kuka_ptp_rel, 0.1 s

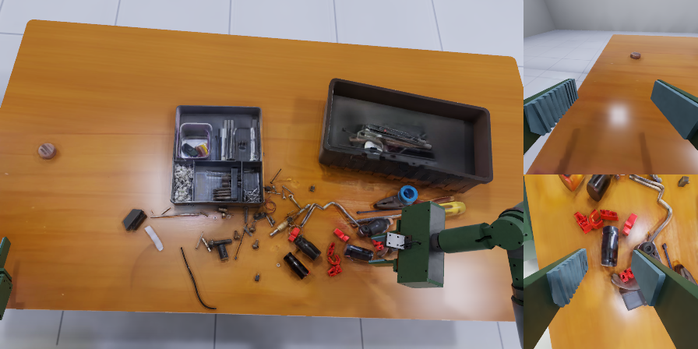R joints 119 -45 -100 -98 72 102 -52, 398 -401 69, 12 40 -91, 96 -28 1, 49. L joints -63 -88 100 -130 19 36 -17, 462 410 67, 93 1 -37, 1 -100 1, 86. Camera 242 -58 918, 37 -12 -92, -9 -99 9

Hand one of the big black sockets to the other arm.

R: PTP_REL {A1 -0.61, A2 -0.32, A3 -0.10, A4 0.32, A5 -0.37, A6 -1.05, A7 0.12}
R: GRIP(48.2)
